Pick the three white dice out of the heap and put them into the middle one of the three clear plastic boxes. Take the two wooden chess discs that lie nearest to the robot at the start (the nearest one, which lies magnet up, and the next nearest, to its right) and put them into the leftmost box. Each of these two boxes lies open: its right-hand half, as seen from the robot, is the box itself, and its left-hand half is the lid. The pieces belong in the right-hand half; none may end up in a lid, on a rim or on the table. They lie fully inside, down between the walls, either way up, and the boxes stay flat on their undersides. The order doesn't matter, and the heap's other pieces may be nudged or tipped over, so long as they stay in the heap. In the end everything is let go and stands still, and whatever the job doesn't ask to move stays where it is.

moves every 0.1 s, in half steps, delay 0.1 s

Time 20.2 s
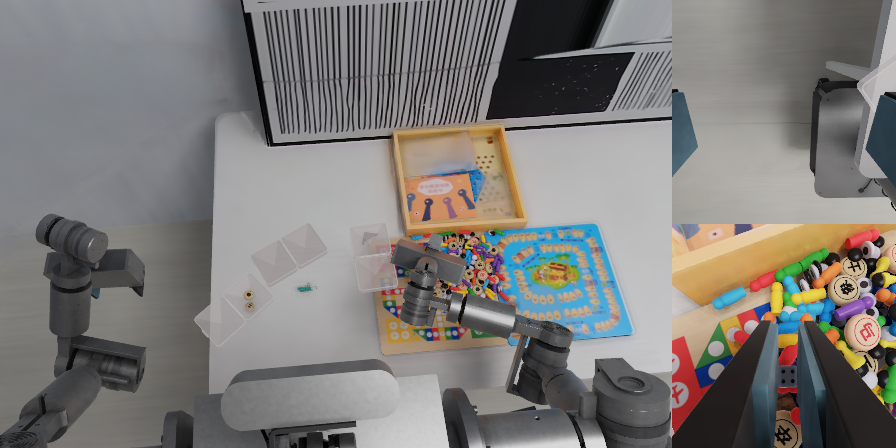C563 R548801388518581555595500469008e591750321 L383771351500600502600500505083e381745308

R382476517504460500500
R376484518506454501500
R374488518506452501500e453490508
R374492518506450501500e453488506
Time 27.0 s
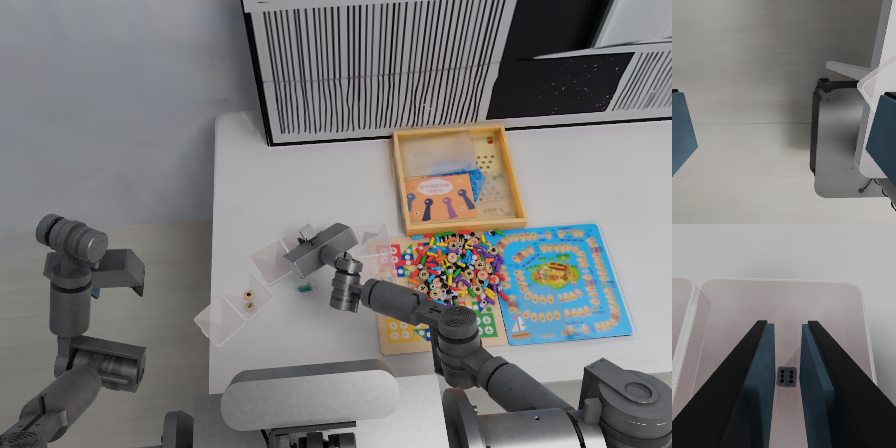C563 R474810398462575554582500558013e548735321 L383771351500600502600500505083e381745308

hold
hold
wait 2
R500486500
R500472500
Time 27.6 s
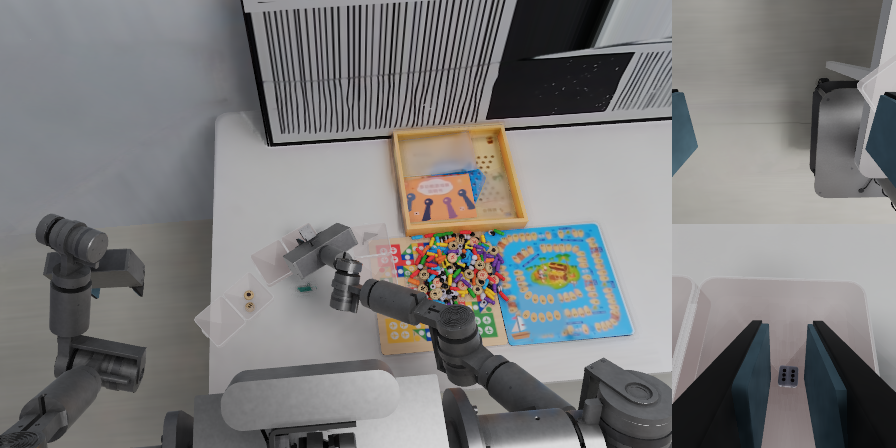C563 R473810398462575554582500558016e549734322 L383771351500600502600500505083e381745308

R514444497
R527422493500502500500
R572436483498506500500
R604458466498506498500
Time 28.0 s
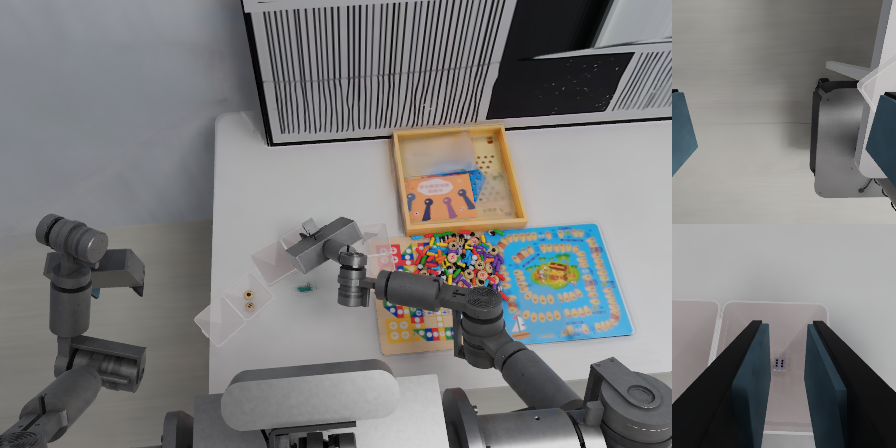C563 R478798396463576554582500557016e562734330 L383771351500600502600500505083e381745308

R624480464496508498500
R622488460496508500500
R626498460496510498500
R625502458494512497500
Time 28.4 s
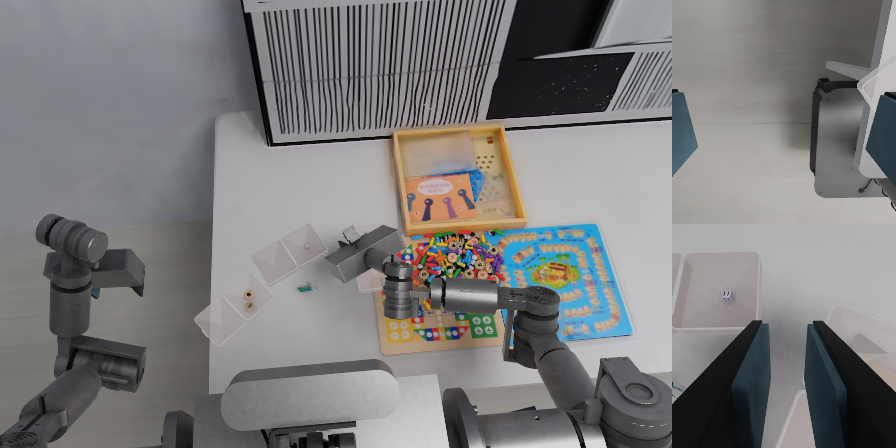C563 R503793388467577554585500552016e588739331 L383771351500600502600500505083e381745308

R627504458494510497500
R625508458496510498500e600526447
R625512458496510498500e597524437
R623516454494510497500
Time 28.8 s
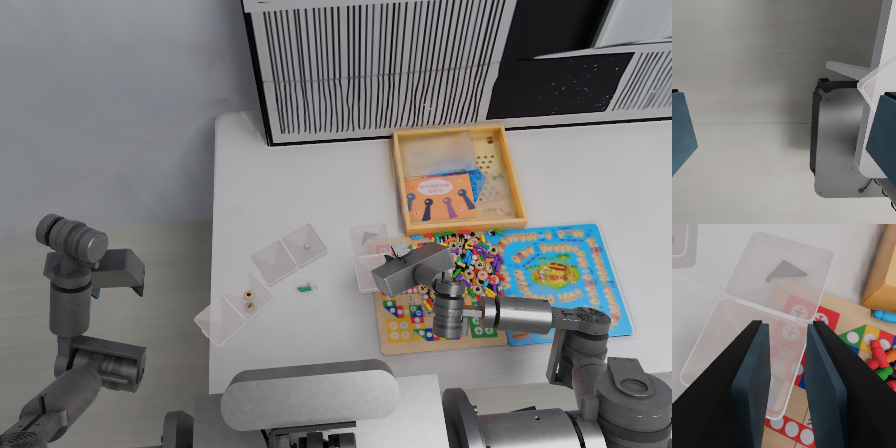C563 R529794379472580554589500545016e609744323 L383771351500600502600500505083e381745308

R620522459496510498500
R614530461496508498500
R579544472
R548556483e529514447
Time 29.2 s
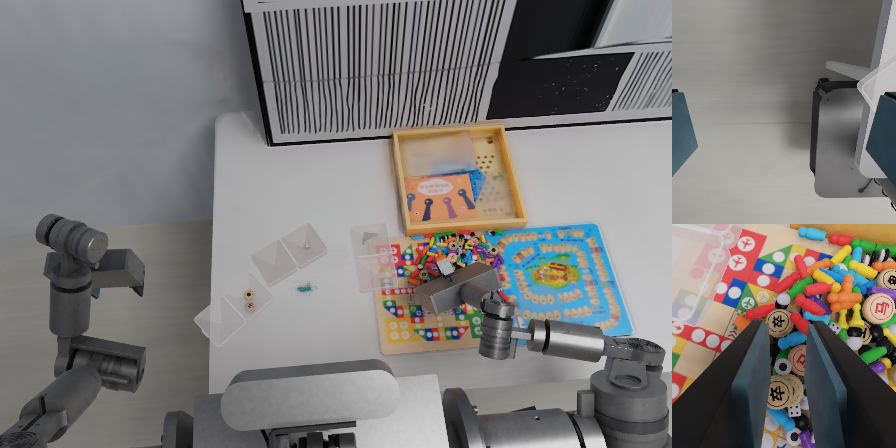C563 R552799370477582553592500540016e628744310 L383771351500600502600500505083e381745308

R521548490e506518462
R507534495
R500520500
R498516500
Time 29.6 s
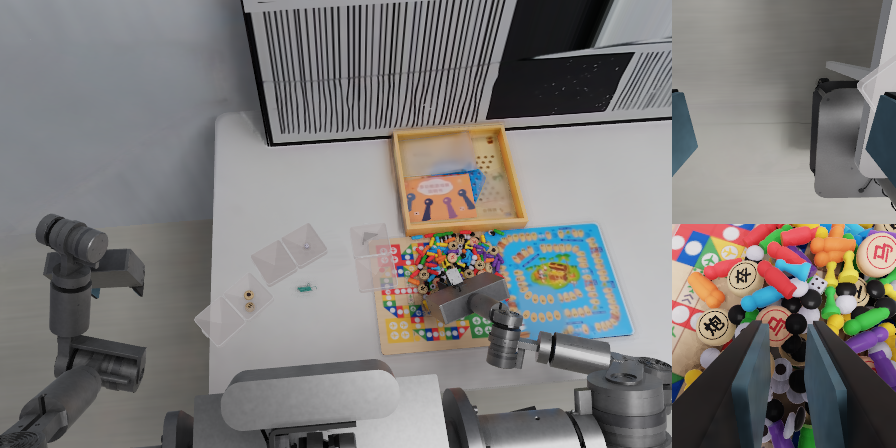C563 R557808369477582553592500540016e631746304 L383771351500600502600500505083e381745308

R492510495
R487504493
R487500493
R489500493
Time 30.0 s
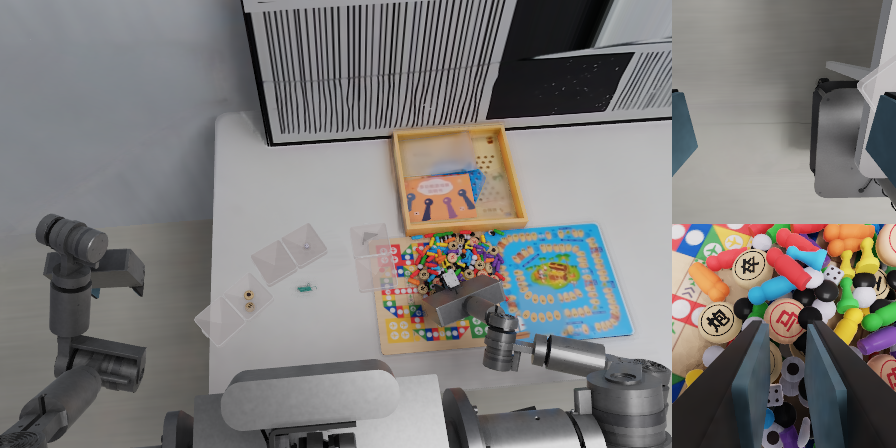C563 R555810368477582553592500540016e629748303 L383771351500600502600500505083e381745308

R494500495
hold
hold
hold
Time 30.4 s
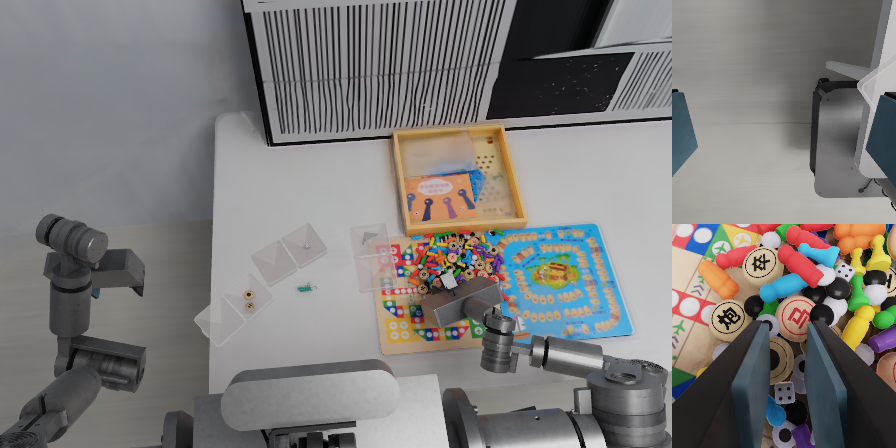C563 R554810367477582553592500540016e629748303 L383771351500600502600500505083e381745308

hold
R500504496
R501508492
R503508490
R503504490
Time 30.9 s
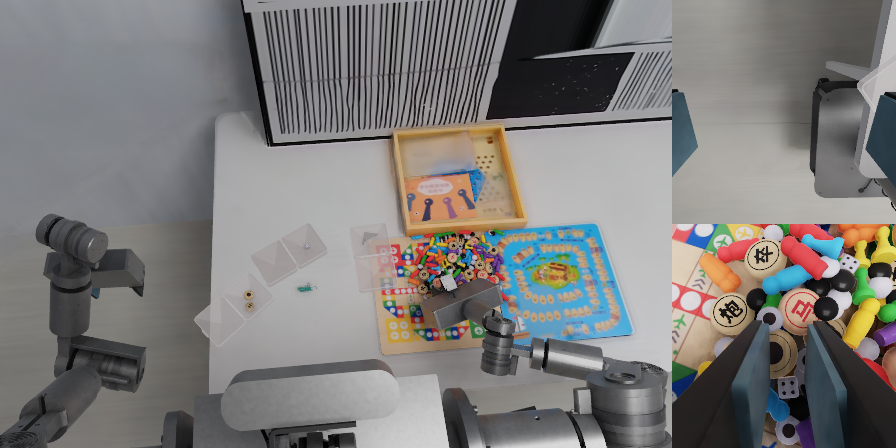C563 R554810366477582553592500540016e629749302 L383771351500600502600500505083e381745308

R503502490
R505500492
R502504496
R500508502
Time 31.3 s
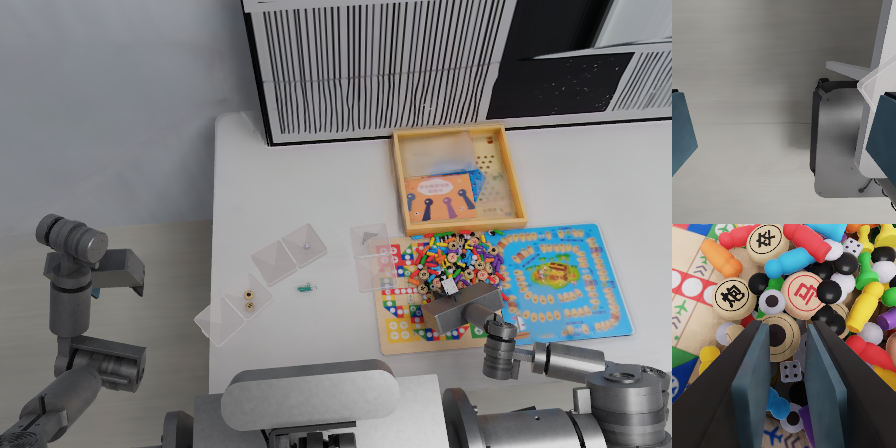C563 R555811365477582553592500540016e629749301 L383771351500600502600500505083e381745308

R498504502500502500490
R500500500500502500490
hold
hold
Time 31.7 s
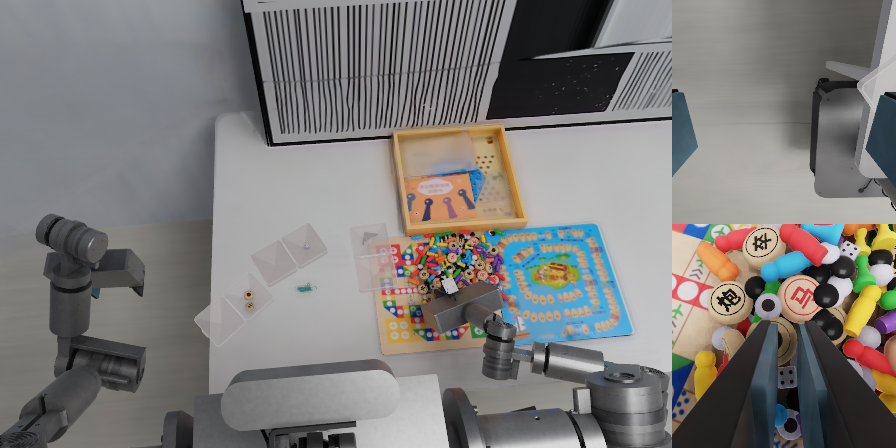C563 R555811365477581554592500539008e629749301 L383771351500600502600500505083e381745308

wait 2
R500490500
R500478500
R481458506500498500500
R465442513
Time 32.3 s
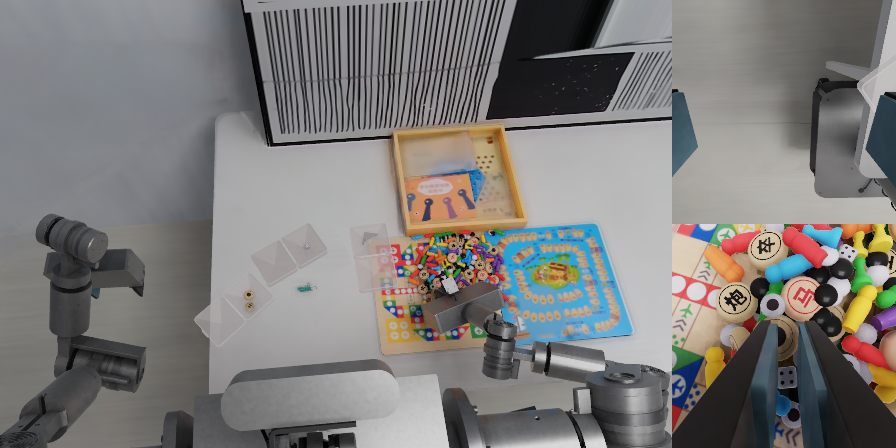C563 R554808365478582553592500539008e628749303 L383771351500600502600500505083e381745308

R421448527502494502500
R390462538502490502500
R373472542502490502500e388514555
R369478542502490502500e383510547
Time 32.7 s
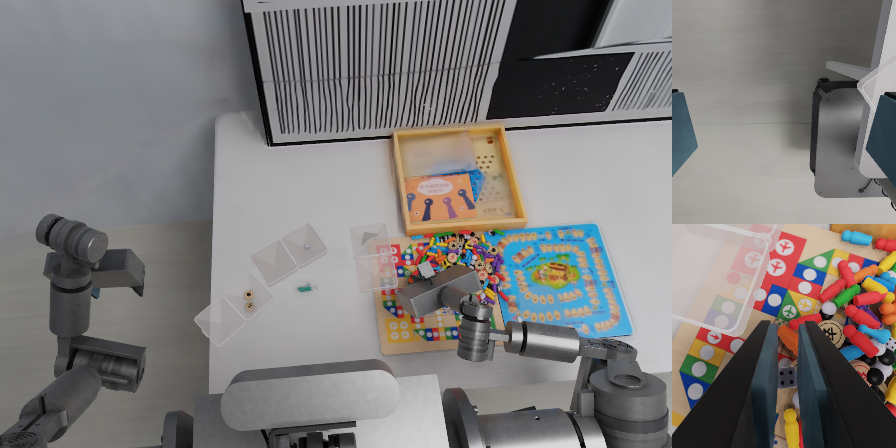C563 R537799371475582552590500543008e615749313 L383771351500600502600500505083e381745308

R366486539502490502500
R367488543504488500500
R369492542504488502500
R369496542502488502500
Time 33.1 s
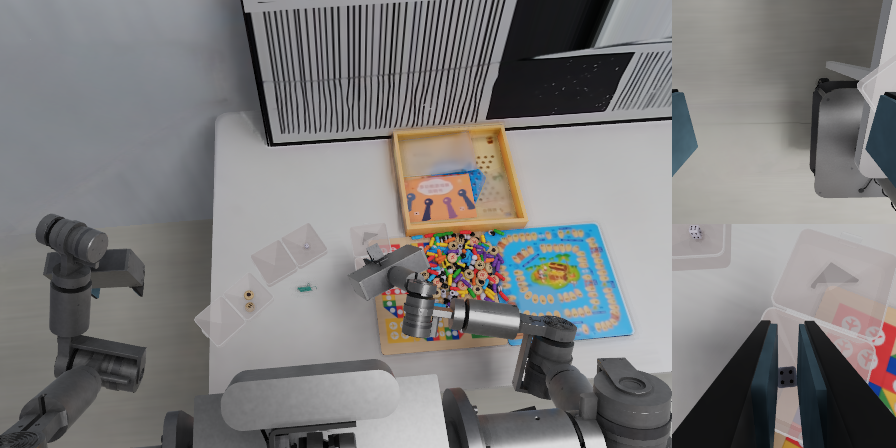C563 R510797380471581551587500550008e590748323 L383771351500600502600500505083e381745308

R369502542502490500500
R369504542502492500500
R386516535502492500500
R401524531502494500500
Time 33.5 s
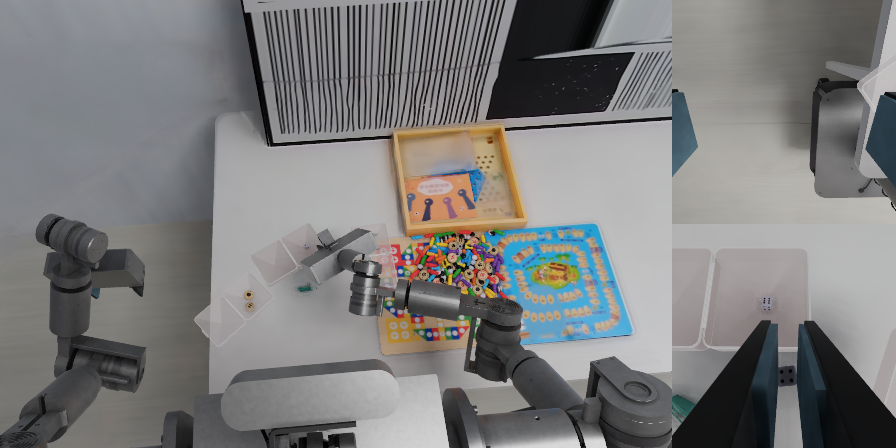C563 R483799389467580550583500556008e566740327 L383771351500600502600500505083e381745308

R442530516
R474524503
R496518502
hold
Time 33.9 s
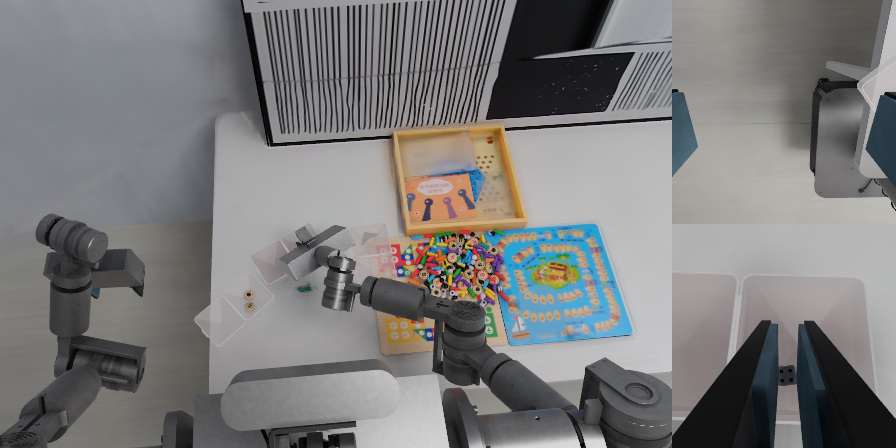C563 R473805393466580550582499557008e551735323 L383771351500600502600500505083e381745308

hold
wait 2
R498510500
R498520500
R500524498
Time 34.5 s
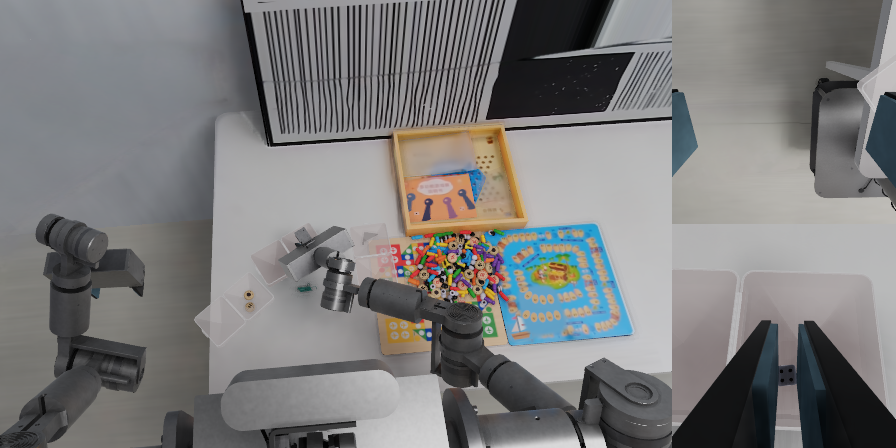C563 R472806393466580550582499557008e550735323 L383771351500600502600500505083e381745308

R502524500
R502516500500498500508
R500508502500498500508
R500504500500500500505
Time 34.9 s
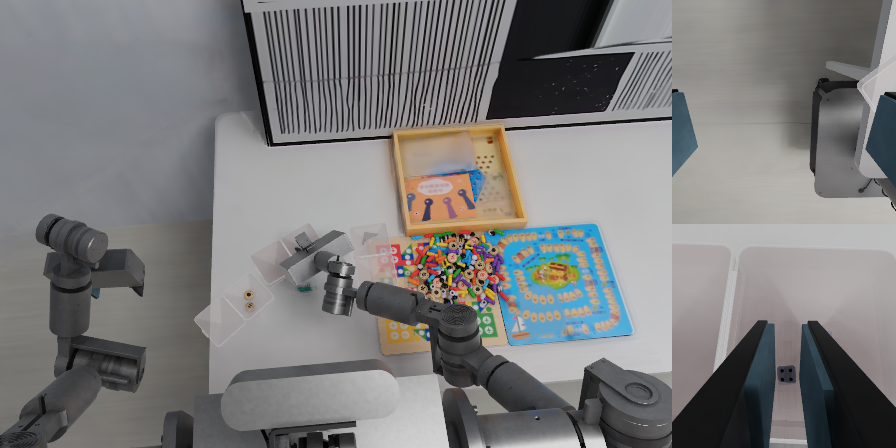C563 R472810392465580549581500558013e548734322 L383771351500600502600500505083e381745308

hold
hold
hold
hold
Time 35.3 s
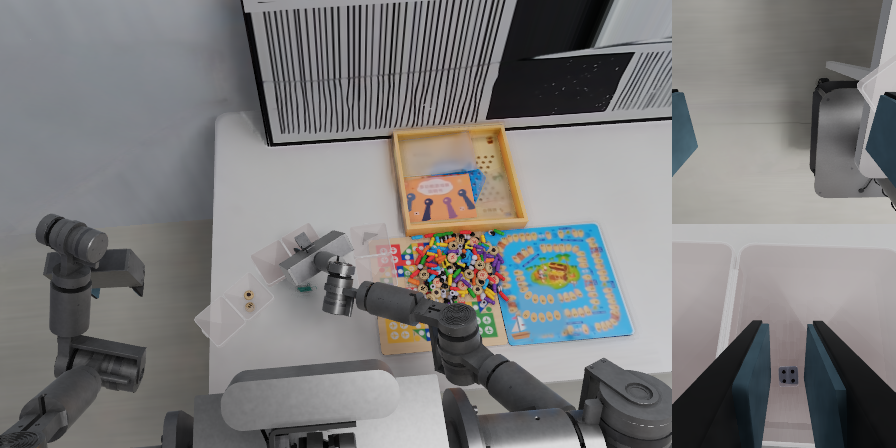C563 R472811392465580549581500558015e548734322 L383771351500600502600500505083e381745308

R500486500
R500472500
R512444501500504500500
R524424500500508498500
R568434499502518496500
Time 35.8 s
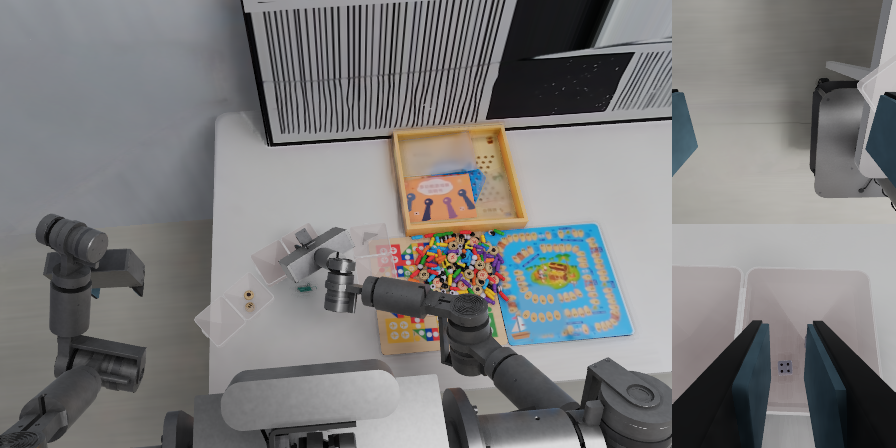C563 R474802391467580550583499556015e554733327 L383771351500600502600500505083e381745308

R607452492501526494500
R628474490501532492500
R626484490501534490500
R628492486499538490500
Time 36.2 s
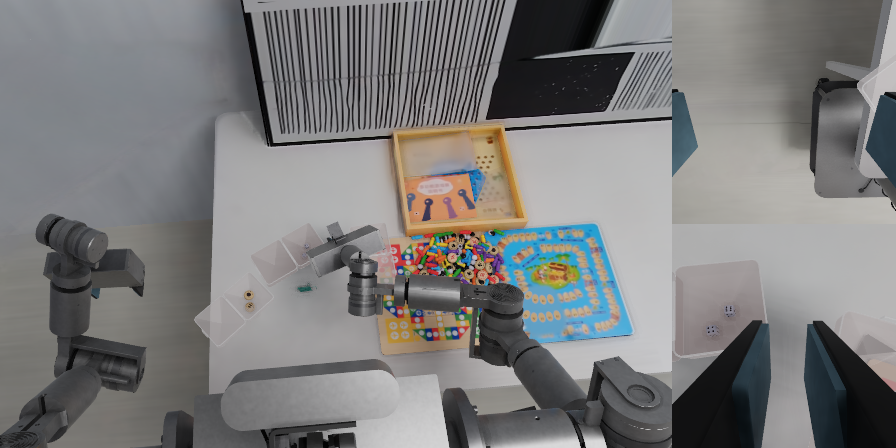C563 R496793390483581556592494538015e570736332 L383771351500600502600500505083e381745308

R626494488501540490500
R628500486501538490500
R628502486499538490500
R628506486499538490500
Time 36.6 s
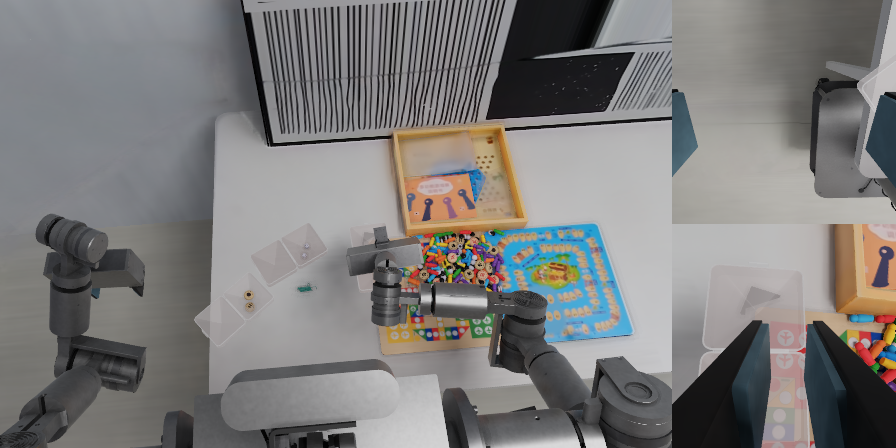C563 R524792387506581558599486510015e581741330 L383771351500600502600500505083e381745308

R626508486501536490500e545532472
R624518486501530492500e549534467
R616528485499526494500
R581542492499518494500
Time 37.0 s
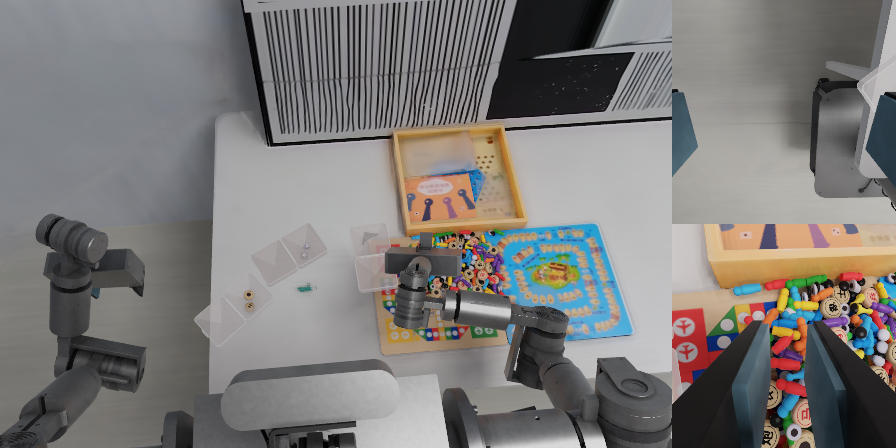C563 R550794384525580554597479485015e590746325 L383771351500600502600500505083e381745308

R545554494500510496500
R520544496
R508530499
R500520500
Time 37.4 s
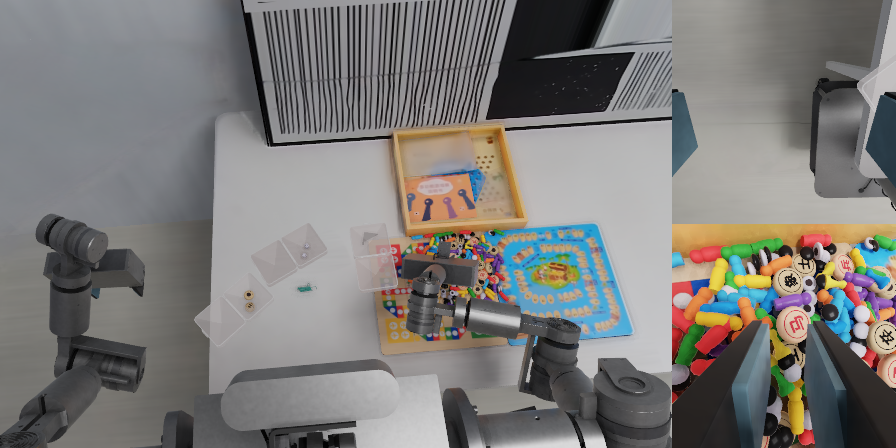C563 R559803383531580552595477479015e595749321 L383771351500600502600500505083e381745308

R500516500
R494508501
R486502503
R482502502
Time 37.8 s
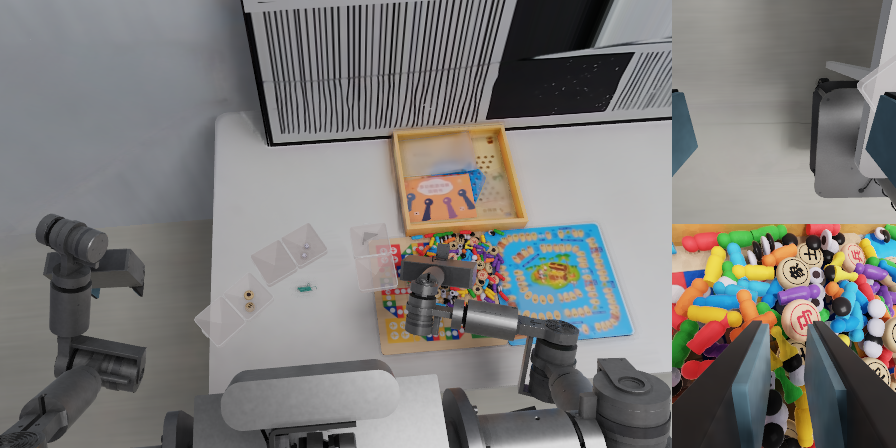C563 R559806383531579552595477478015e594750321 L383771351500600502600500505083e381745308

R484502502e482506496
R496502502
R504502498
R504502498
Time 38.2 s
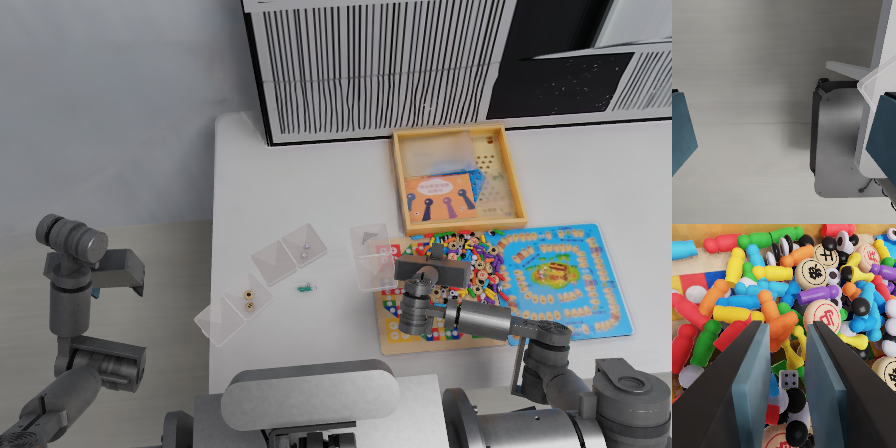C563 R556807384531579552595477478015e592750321 L383771351500600502600500505083e381745308

hold
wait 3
R502506500
R502512502
R502514500
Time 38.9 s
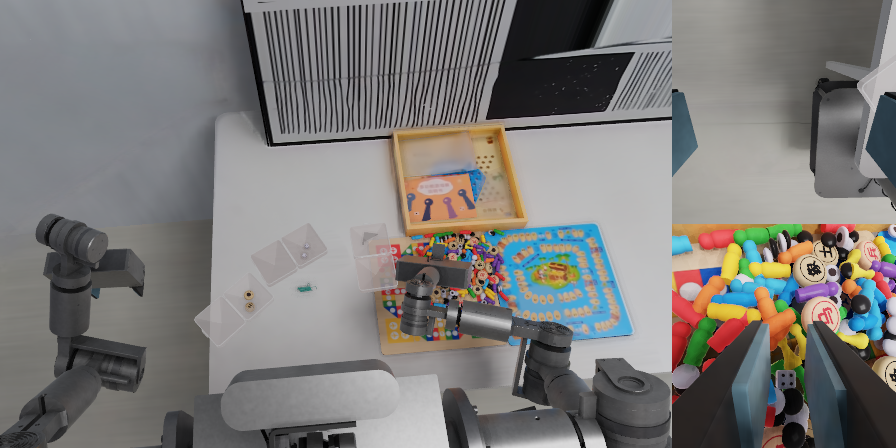C563 R557808384531579552595477479015e592750320 L383771351500600502600500505083e381745308

R500514496
R500508498500500500492
R500502500500500500492
hold
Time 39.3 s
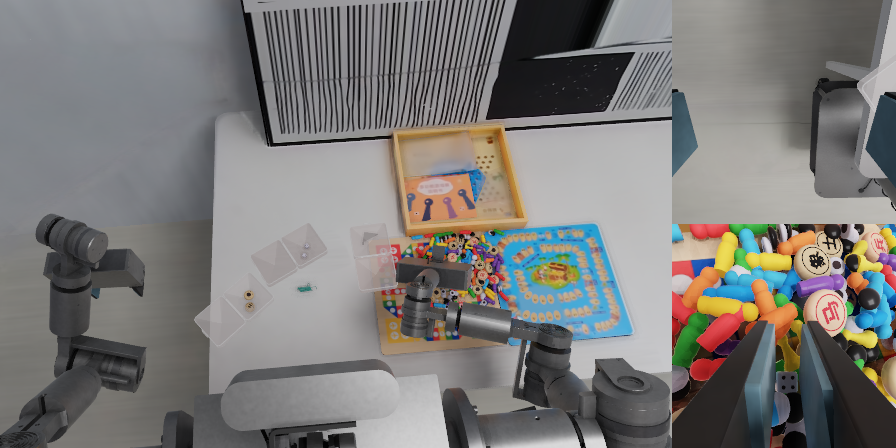C563 R557809384531579553595477479010e592751320 L383771351500600502600500505083e381745308

hold
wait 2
R500490500
R500480500
R484462502500496502500
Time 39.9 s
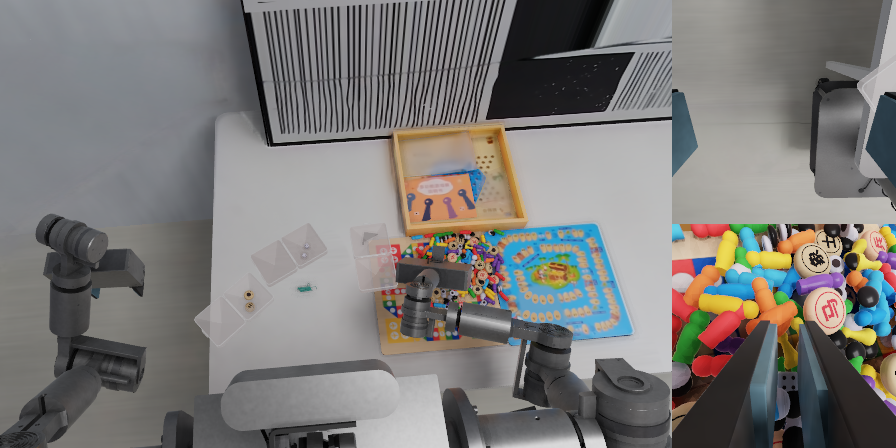C563 R557809383531579552595477478009e592750320 L383771351500600502600500505083e381745308

R469448505500492502500
R433454512499482506500
R398466518497472508500
R381476521497466508500
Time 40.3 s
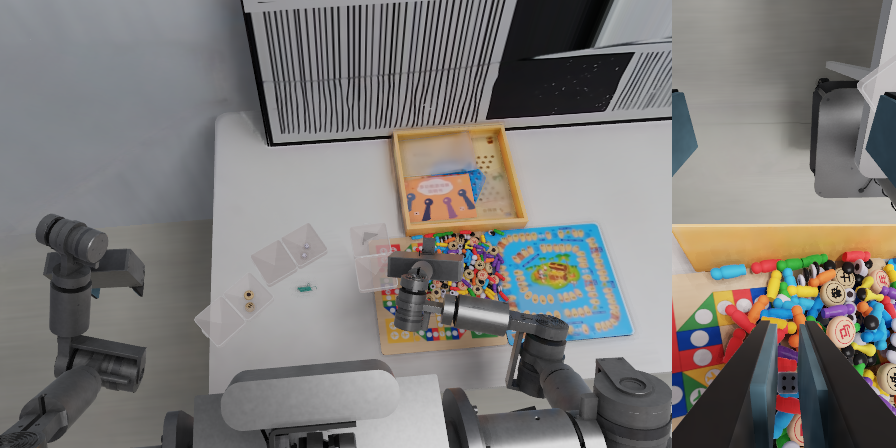C563 R547800385523581554597480488009e589748323 L383771351500600502600500505083e381745308

R379482520497464510500e451486511
R375488520497460512500e453486509
R373492520497458512500
R375496520497458510500
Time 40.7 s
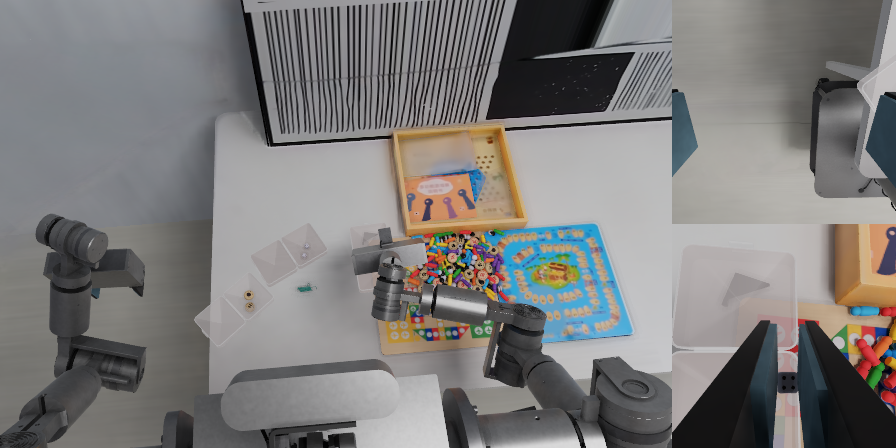C563 R520797389501584555598488517009e578744327 L383771351500600502600500505083e381745308

R375498520497458512500
R377504520497462510500
R379508520497464508500
R396516516499472508500
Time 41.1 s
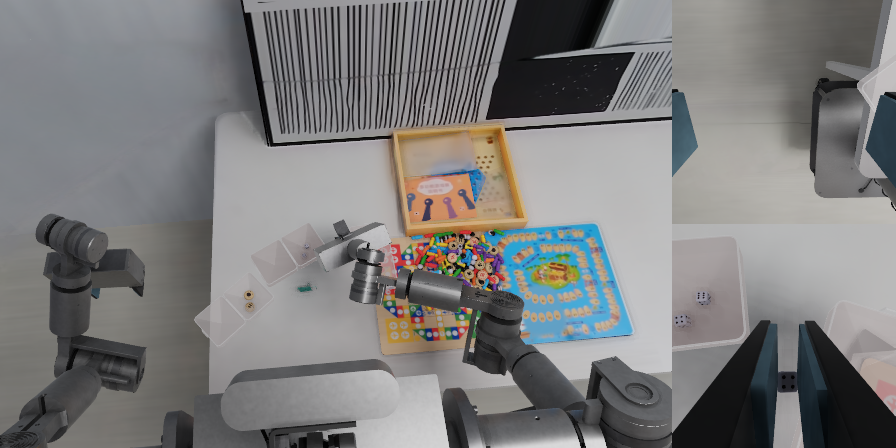C563 R493799393478584549588496547009e567737329 L383771351500600502600500505083e381745308

R414526514499480506500
R451530507500488502500
R480524502
R496516500
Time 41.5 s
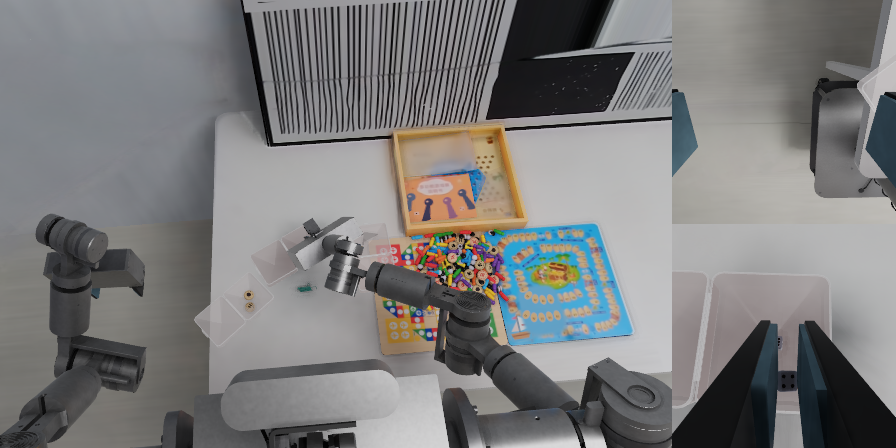C563 R478804396468583545582500558008e553732327 L383771351500600502600500505083e381745308

R498504500
hold
hold
hold
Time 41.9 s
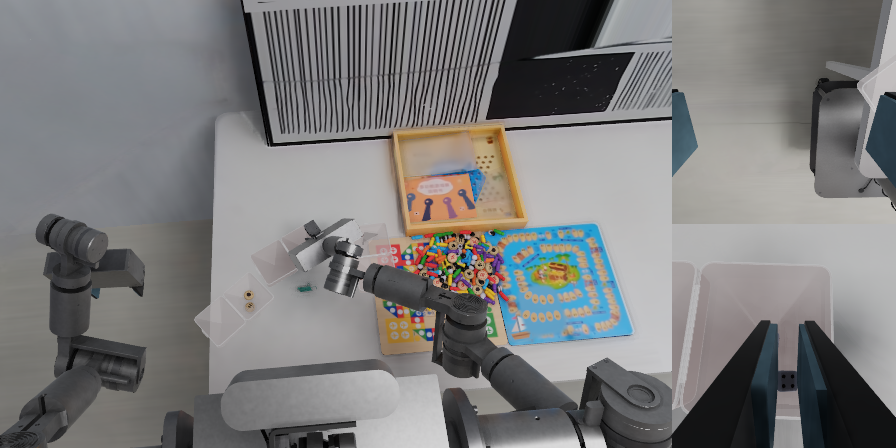C563 R478805396469584545582499558008e551732326 L383771351500600502600500505083e381745308

hold
R500510500
R500520500
R500524498
R500526498
R500518498498500500508
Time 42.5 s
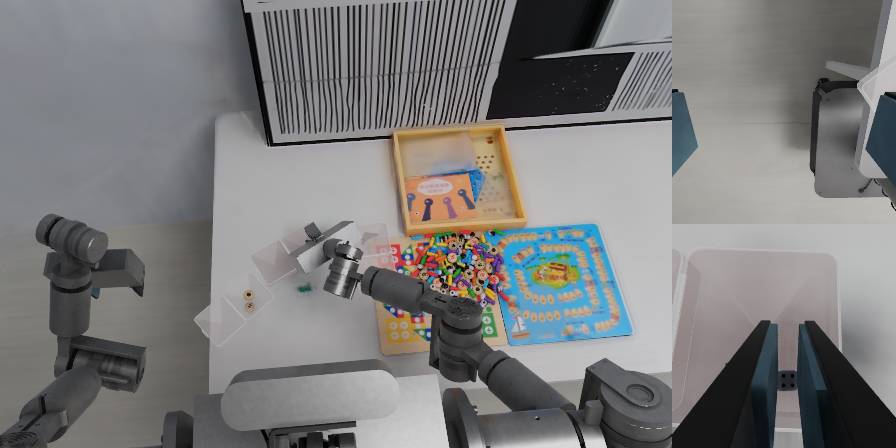C563 R478809396468584545582500558008e549732324 L383771351500600502600500505083e381745308

R502508502500500498508
hold
hold
hold
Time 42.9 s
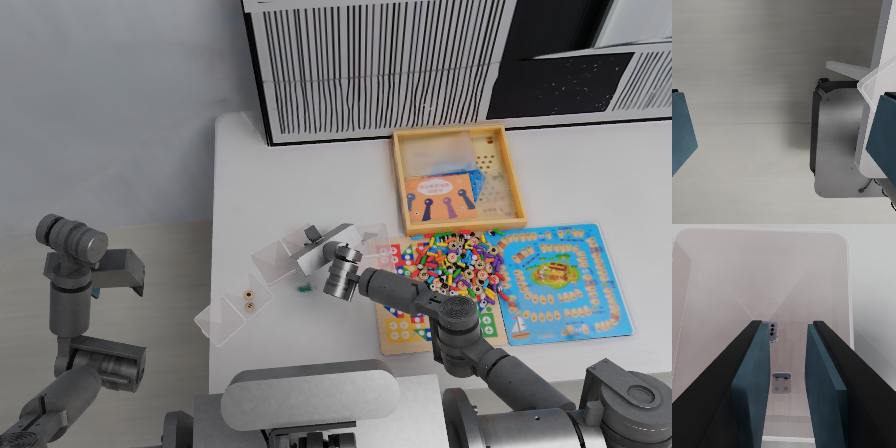C563 R478811396469584545582499558016e548731324 L383771351500600502600500505083e381745308

hold
hold
hold
R500486500
R500472500
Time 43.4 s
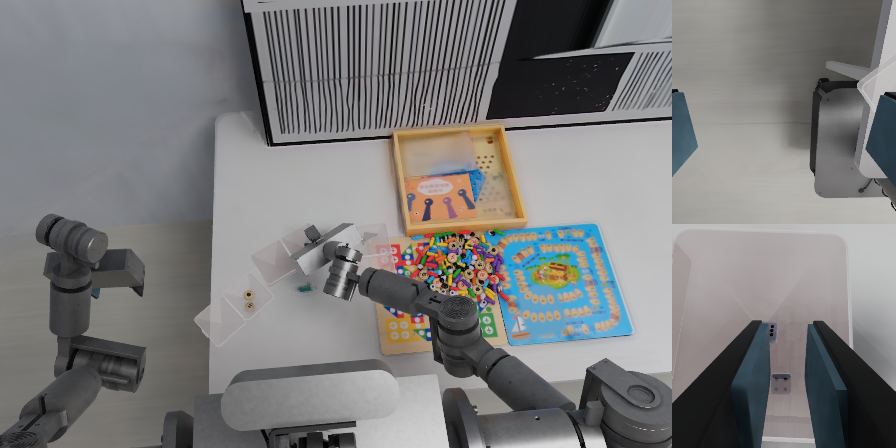C563 R478810395469584545582499558016e549731325 L383771351500600502600500505083e381745308

R504442498500500500540
R507418493500500502540
R518420484500498502540
R525434472500500500531
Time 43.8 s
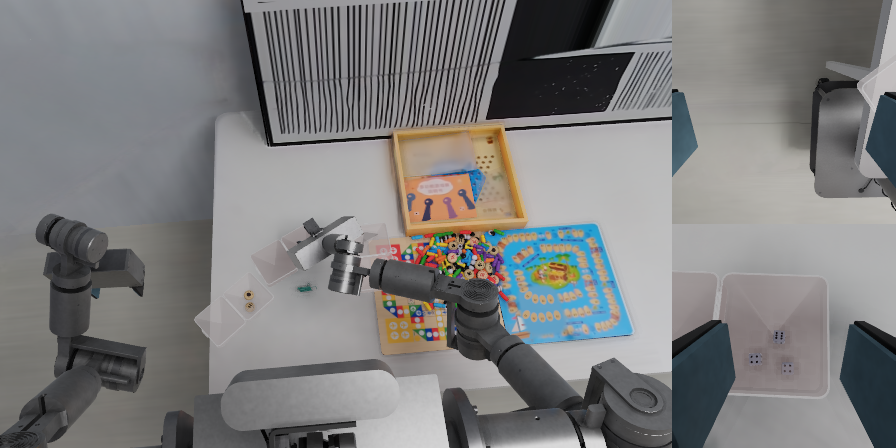C563 R479798393469584544581500558058e557729332 L383771351500600502600500505083e381745308

R522460476502500500516
R514478483
R509492493
hold
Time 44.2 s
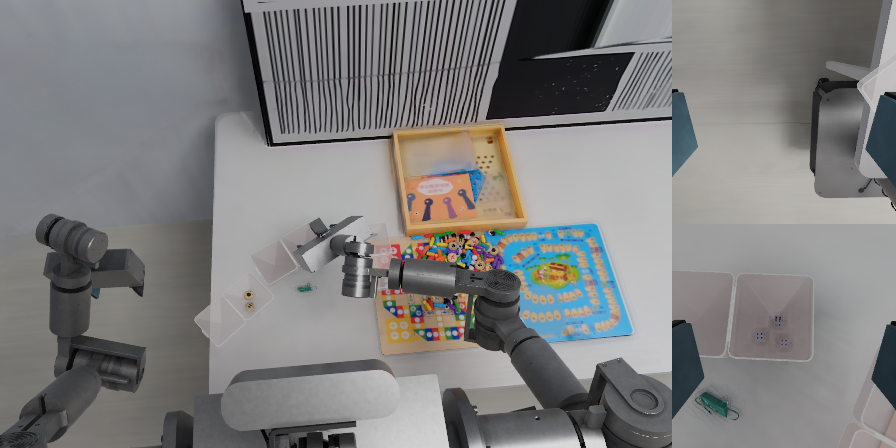C563 R483790389468584545581499558081e566729336 L383771351500600502600500505083e381745308

hold
hold
hold
hold
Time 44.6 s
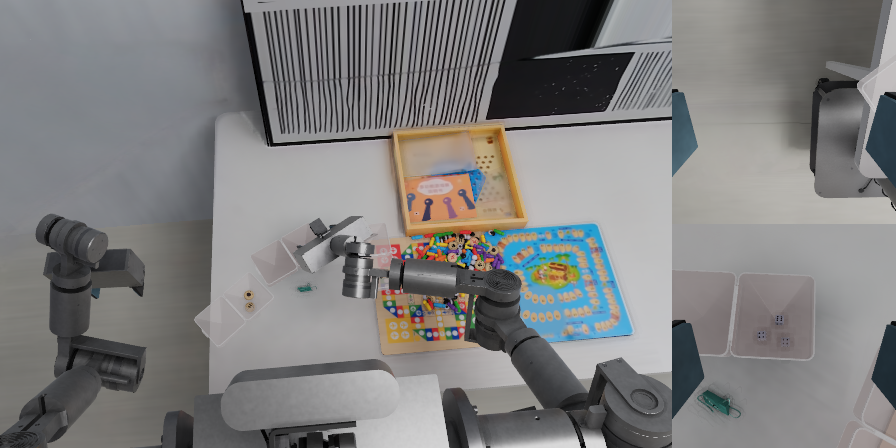C563 R483790389468584545581499559081e566729336 L383771351500600502600500505083e381745308

hold
hold
hold
hold
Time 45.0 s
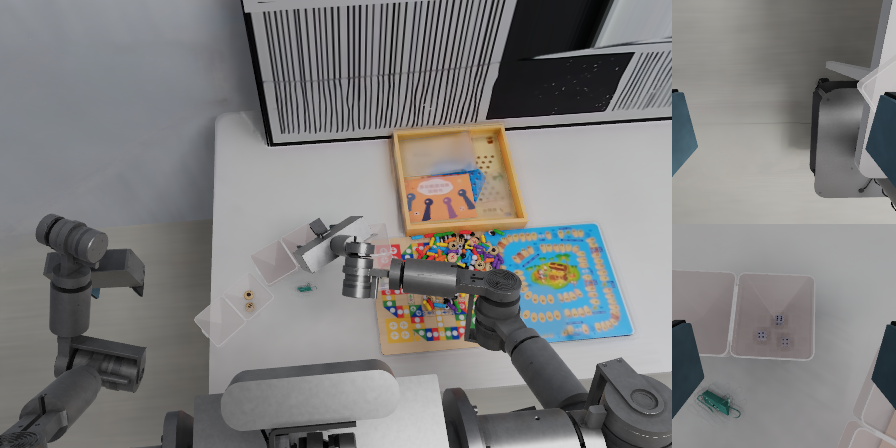C563 R483790389468584545581499559081e566729336 L383771351500600502600500505083e381745308

hold
hold
hold
hold
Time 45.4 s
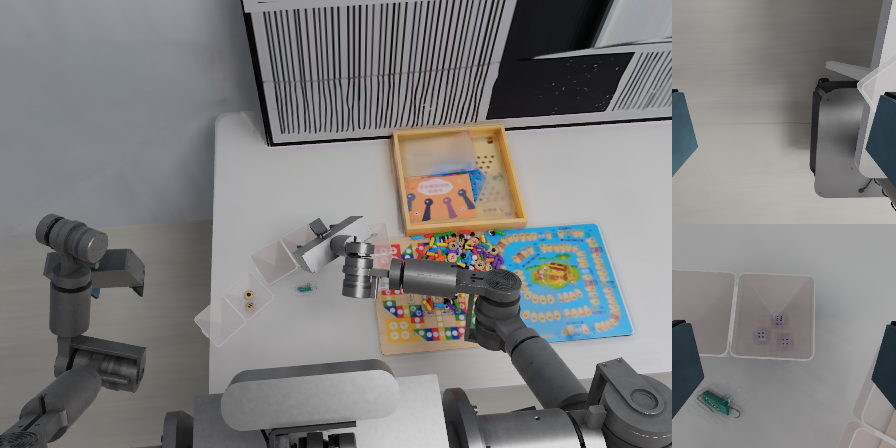C563 R483790389468584545581499559081e566729336 L383771351500600502600500505083e381745308

done
